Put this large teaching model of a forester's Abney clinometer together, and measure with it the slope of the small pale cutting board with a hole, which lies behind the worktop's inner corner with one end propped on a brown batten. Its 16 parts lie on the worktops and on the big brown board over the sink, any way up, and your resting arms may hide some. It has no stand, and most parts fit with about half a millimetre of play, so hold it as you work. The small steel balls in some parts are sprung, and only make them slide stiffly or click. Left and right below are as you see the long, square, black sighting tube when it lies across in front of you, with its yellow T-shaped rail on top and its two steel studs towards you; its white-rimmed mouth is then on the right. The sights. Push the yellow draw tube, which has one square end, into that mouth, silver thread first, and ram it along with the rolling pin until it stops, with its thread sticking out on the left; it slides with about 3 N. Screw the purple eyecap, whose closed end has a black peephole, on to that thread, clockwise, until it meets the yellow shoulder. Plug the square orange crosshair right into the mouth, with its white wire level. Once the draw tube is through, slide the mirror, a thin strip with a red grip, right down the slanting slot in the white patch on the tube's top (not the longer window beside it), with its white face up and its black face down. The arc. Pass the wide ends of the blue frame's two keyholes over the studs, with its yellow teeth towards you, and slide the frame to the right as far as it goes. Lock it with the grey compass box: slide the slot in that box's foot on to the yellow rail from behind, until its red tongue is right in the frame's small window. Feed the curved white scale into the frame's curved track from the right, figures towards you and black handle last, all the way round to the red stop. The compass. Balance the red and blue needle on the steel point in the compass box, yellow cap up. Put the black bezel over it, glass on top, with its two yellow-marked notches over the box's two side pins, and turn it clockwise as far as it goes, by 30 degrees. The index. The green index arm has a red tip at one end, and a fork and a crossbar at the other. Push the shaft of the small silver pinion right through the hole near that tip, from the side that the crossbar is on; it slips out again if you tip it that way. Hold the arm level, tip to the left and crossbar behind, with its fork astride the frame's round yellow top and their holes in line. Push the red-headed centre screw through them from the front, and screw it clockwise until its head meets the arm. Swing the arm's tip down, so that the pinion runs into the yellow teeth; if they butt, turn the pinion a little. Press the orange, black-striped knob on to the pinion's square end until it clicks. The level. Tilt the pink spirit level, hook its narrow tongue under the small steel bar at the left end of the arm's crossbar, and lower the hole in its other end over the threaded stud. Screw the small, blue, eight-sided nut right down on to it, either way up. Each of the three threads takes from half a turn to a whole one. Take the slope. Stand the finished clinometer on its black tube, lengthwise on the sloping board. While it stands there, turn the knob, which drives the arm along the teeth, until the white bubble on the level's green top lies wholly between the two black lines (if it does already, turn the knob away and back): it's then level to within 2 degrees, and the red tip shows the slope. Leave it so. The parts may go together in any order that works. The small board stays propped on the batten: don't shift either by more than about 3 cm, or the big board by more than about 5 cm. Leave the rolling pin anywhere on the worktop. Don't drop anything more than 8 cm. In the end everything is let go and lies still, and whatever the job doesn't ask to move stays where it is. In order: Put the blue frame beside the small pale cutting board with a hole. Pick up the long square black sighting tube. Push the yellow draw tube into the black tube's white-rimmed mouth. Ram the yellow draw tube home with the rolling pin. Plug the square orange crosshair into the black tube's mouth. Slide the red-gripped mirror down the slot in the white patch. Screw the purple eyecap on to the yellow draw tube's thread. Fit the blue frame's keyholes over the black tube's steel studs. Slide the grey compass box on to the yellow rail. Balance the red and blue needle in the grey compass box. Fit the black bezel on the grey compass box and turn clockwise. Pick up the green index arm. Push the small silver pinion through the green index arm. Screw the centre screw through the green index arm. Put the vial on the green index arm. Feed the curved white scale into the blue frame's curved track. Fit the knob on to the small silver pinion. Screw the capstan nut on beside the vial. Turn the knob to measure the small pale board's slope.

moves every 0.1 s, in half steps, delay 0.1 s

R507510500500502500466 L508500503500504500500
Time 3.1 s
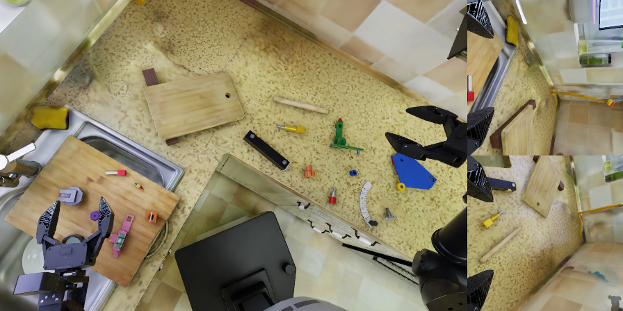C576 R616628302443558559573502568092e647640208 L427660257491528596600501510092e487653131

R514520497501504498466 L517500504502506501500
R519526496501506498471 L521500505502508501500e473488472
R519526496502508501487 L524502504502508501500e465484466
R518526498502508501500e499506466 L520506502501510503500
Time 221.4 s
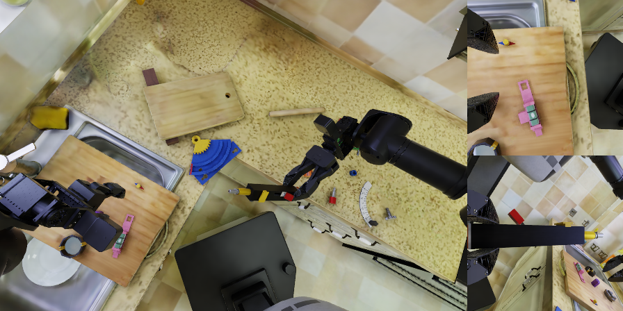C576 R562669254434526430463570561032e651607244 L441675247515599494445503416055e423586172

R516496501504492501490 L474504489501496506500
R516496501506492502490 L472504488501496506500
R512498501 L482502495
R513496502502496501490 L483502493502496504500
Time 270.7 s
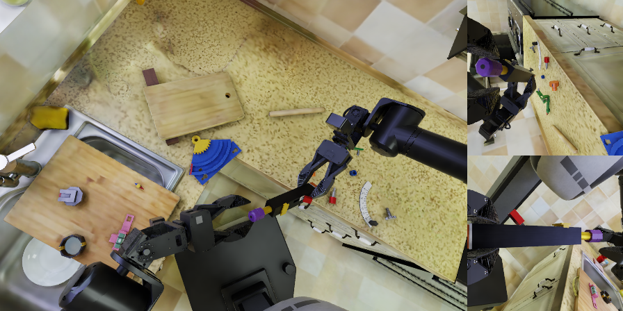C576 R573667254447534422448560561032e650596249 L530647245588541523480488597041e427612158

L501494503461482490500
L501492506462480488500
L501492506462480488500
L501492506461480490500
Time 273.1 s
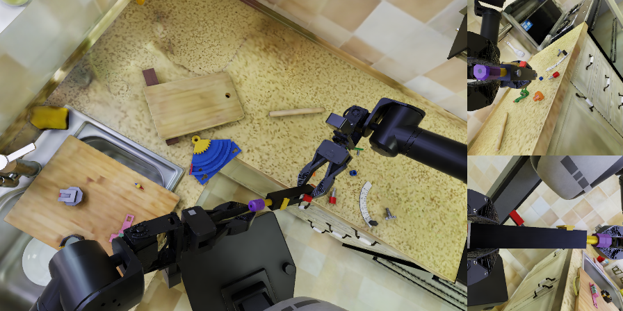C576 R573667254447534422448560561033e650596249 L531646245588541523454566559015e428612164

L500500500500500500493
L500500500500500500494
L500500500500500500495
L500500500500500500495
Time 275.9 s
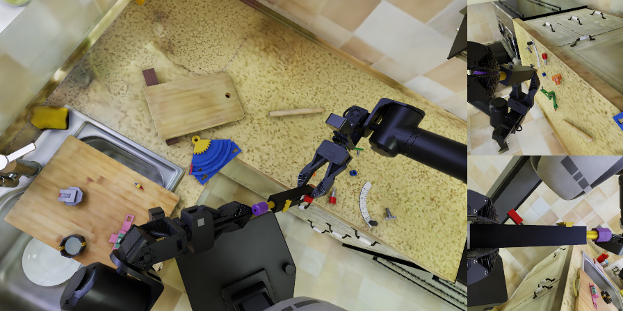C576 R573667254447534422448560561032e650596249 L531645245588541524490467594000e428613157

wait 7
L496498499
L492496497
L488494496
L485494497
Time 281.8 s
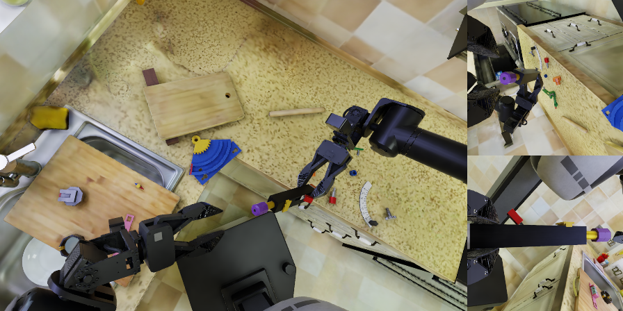C576 R573667254447534422448560561032e650596249 L512637240588541523491468594044e423600146

hold
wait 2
L517502504493496500500
L530504509483492500500
L548500511477490501500
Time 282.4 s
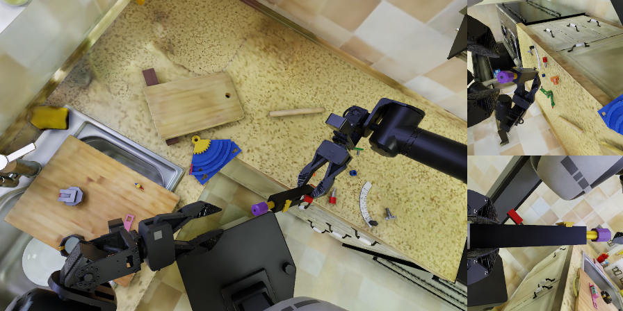C576 R573667254447534422448560561032e650596249 L513638241587543523488472595044e423600147

L551498511477490501500
L540494506486494500500
L532496507489494502500
L529500508487494501500
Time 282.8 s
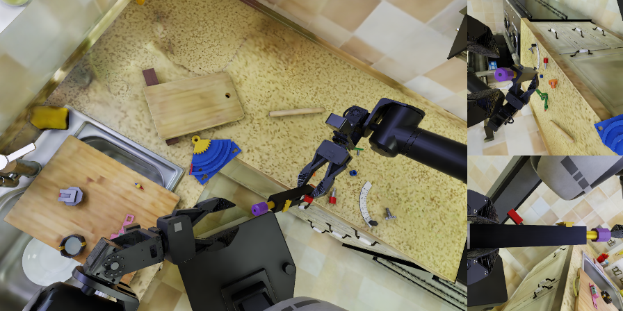C576 R573667254447534422448560561032e650596249 L521638243585548523481487597044e424604153

L531498504490496500500
L524500504490496500500
L519500504493498500500
L517500504494498501500
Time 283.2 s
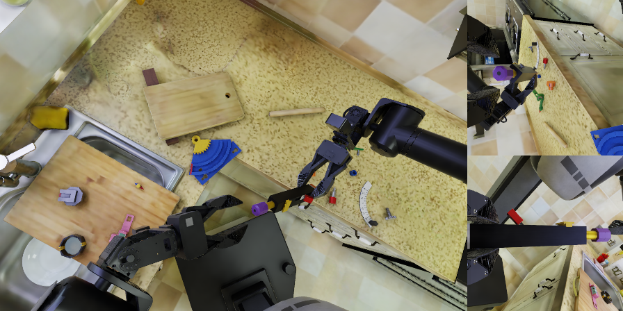C576 R573667254447534422448560561032e650596249 L525638244584549522478493597044e425606158

L517500504492496502500
L518500503493496500500
L515498503496498499500
L509500501
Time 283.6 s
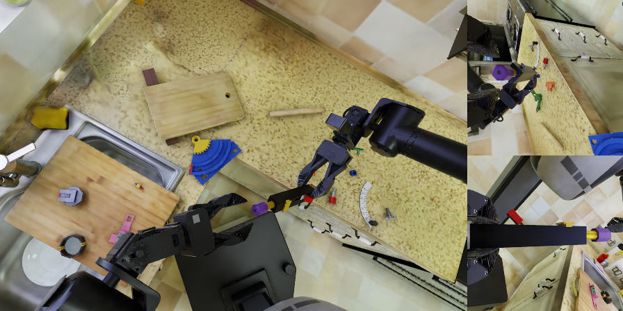C576 R573667254447534422448560561032e650596249 L527638245584550522476498597044e425607161

L504500501
hold
hold
L506504502
L512508504
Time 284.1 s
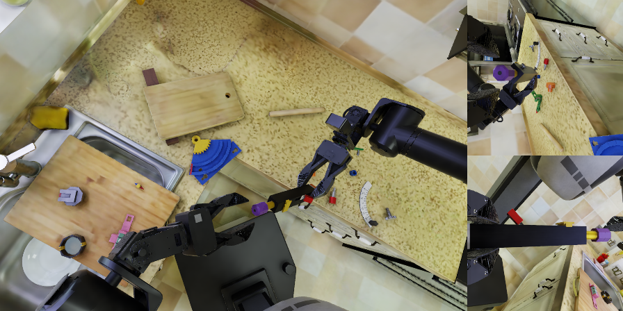C576 R573667254447534422448560561032e650596249 L528638245584550522475499597044e426608162

L519512504
L521512505501500503500
L515510503
L513506502
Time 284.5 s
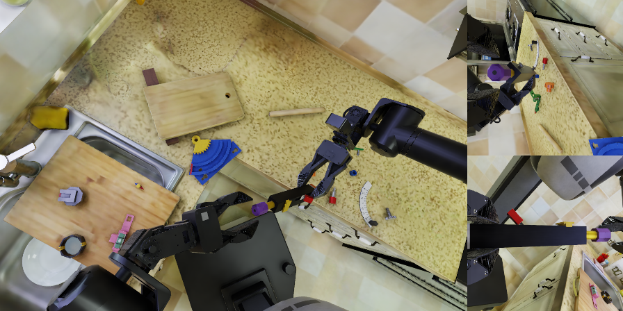C576 R573667254447534422448560561032e650596249 L531640246583551522475499597044e427609165

L512508504
L513508502
L511506502
L508506503
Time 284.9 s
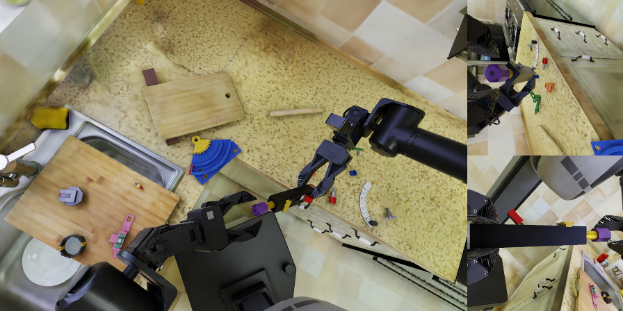C576 R573667254447534422448560561032e650596249 L534641246583551522476499597044e428611167

L509508504
L506506502499500502494
L503504499499502502494
L502500501500502500489
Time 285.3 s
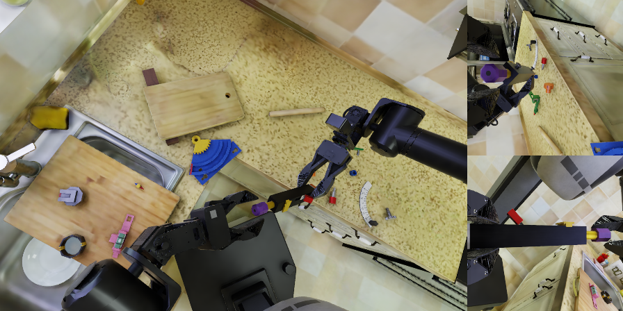C576 R573667254447534422448560561032e650596249 L535642246583552521476499597042e428612168

L501500503500500500489
L502500501500500500489
L500500500500500500489
L500500500500500500489
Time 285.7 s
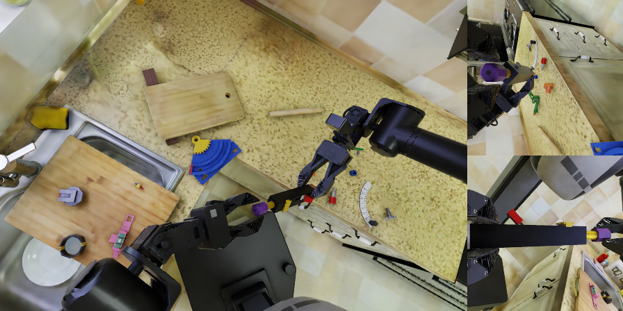C576 R573667254447534422448560561032e650596249 L535642246583552521476499597030e429612168

L500500500500500500489
L500500500500500500489
L500500500500500500494
L500500500500500500494
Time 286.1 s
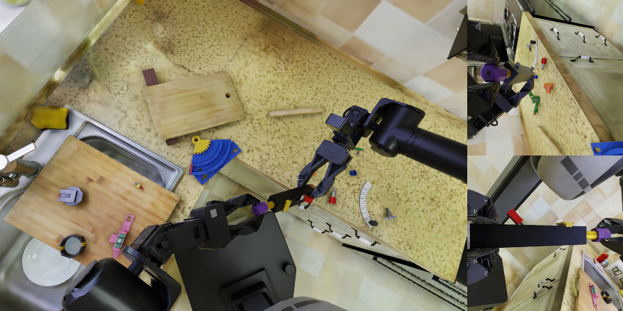C576 R573667254447534422448560561032e650596249 L535642246583552521476499597026e428612168

L500500500500500500494
L500500500500500500504
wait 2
L497498498
L494496498503502499500
L489494498504504501500
L487494498506502502500
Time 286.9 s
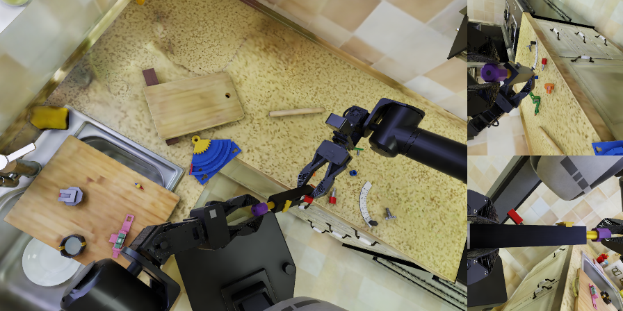C576 R573667254447533422448560561032e650596249 L534642246583552521478497597026e428611167

L487492498506502502500
L485492497506502502500
R503504502 L486494500
R506506502 L486494503503502502500
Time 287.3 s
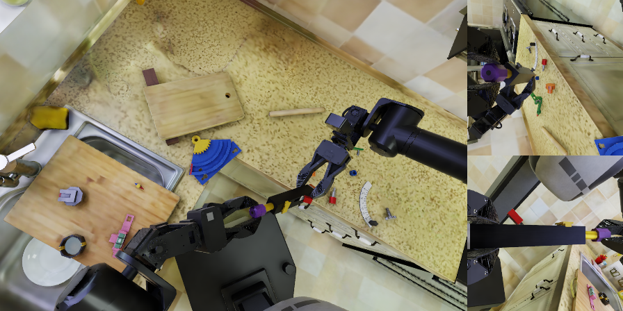C576 R572666254447533422447559561032e650596250 L533641245583551521479494598026e427610166

R508506503 L489496505
R511506502 L491496506
R511508502 L491498506
R511508502 L491498506
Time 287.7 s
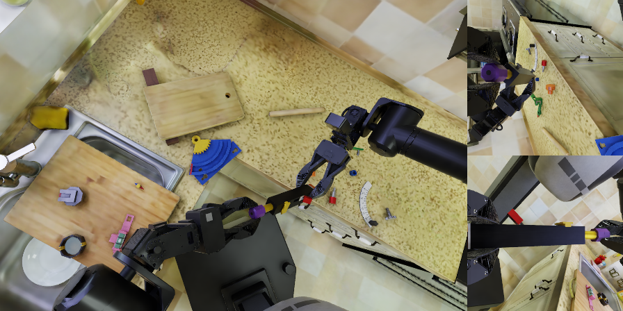C576 R572666254447532422447559561032e650596250 L533640245583551520481494598026e427610165

R511508502 L491498506
R511508502 L491498506
R511508502 L491498506
R511508502 L491498506
R511508502 L491498506
R511508502 L491498506
R511508502 L491498506
R511508502 L491498506
R511508502 L491498506
R511508502 L493498503512504504506
R511508502 L496498499523510506500
R511508502 L496500499527514507500
R512508501 L496500499530518509500
R511508502 L496500499529518508500
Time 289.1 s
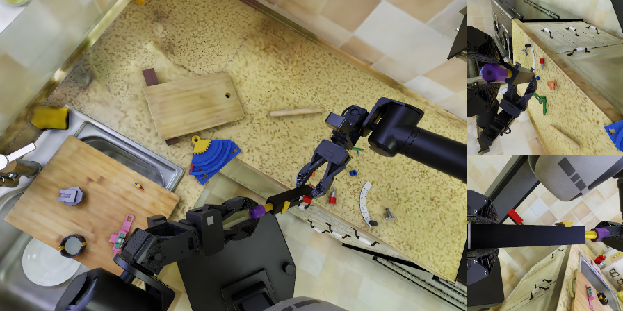C576 R572666254447533422447559561032e650596250 L532640245583551521489477597027e427609163

R509508501 L496500499524516507506
R509508501 L496500499512508504500
R509508501
R509508501
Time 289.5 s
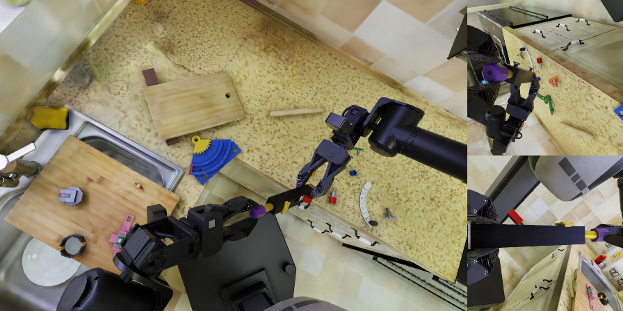C576 R572666254447533422447559561032e650596250 L532640245583552521499464593028e426610162

R507506500
R507506500
R507506500
R506508502
R506508502
R506506502
R506506502
R507506500
R507506500
R506506502
R506508502 L496500502502500501514
R506508502 L496500502502500501510
R504502501 L497500501500500500507
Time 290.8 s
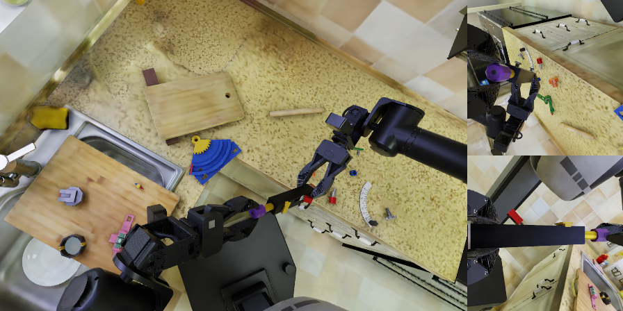C576 R573667254447534422448560561032e650596249 L532640245583552521499464593033e426610162

R496496499
R496496499
R496496499
R497498501
L488492496
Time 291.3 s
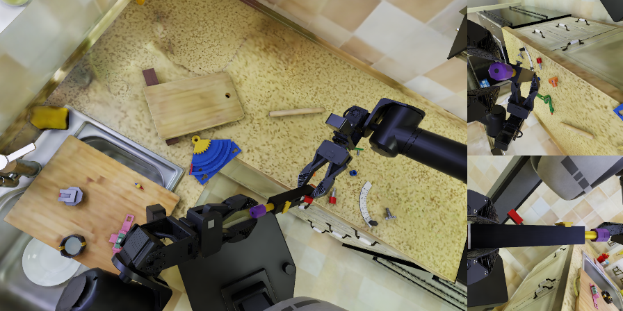C576 R573667254447534422448560561032e650596249 L532640245583552521499464593037e426609162

L477486494
L463478494502498501509
L457474492500498500509
L461476493500500500507
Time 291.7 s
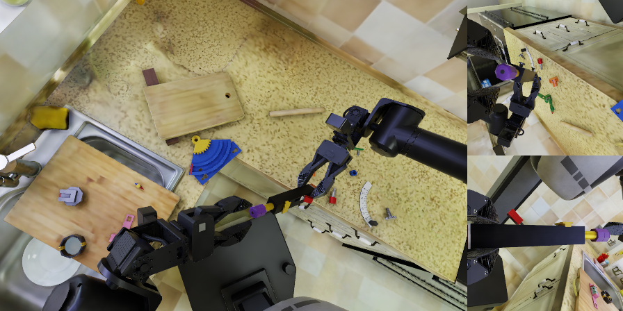C576 R573667254447534422448560561032e650596249 L527637243583551521499464593041e425606159

L470482494
L482492497
L493498500
hold
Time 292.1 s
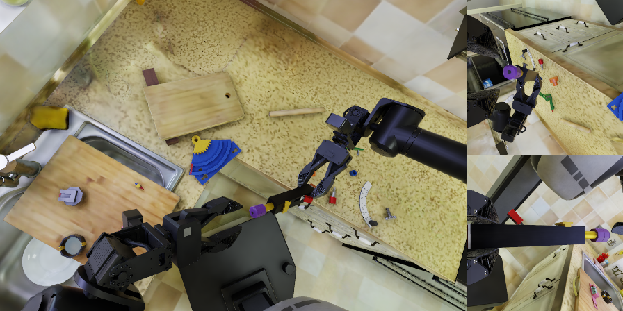C576 R573667254447534422448560561032e650596249 L522634242583551521499464593045e423602155

hold
hold
R496500495500494490490 L501504506502496501511
R492500490499488480490 L501506513503490499511
R487496486499480473490 L503510517504486498508
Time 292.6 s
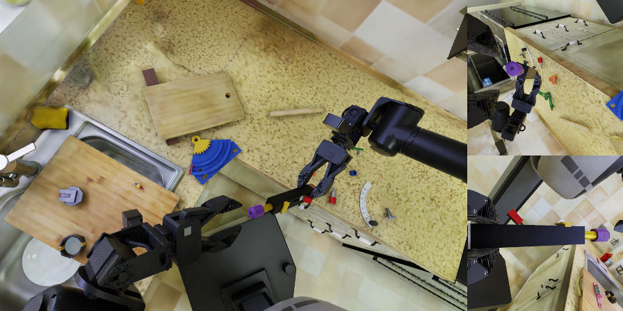C576 R573668254451536421450563560032e649595251 L522634243583551523496463593050e423602155

R487496486499478470490 L502512518506486499500
R487496486503478468490 L502514518506486499500
R489494488504478469490 L503514517505486496500
R490492490507476468490 L503516517505486496500
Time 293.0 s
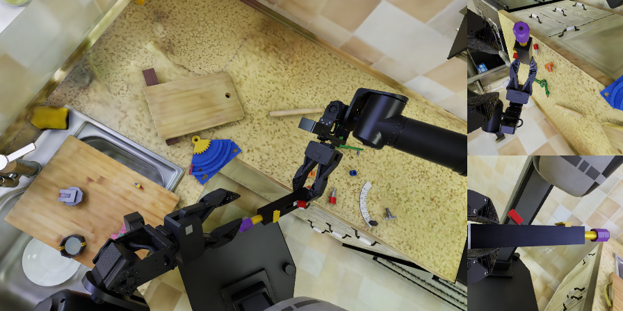C576 R571667250474546415458574552032e639591257 L522636249580548536485459590055e423603153

R493492493509476470490 L503516514504486498500
R495488497512476472490 L503514514504486498500
R496488499515476471490e439456528 L503514514506486499500
R496486502517476473490e434448525 L503514514506486499500
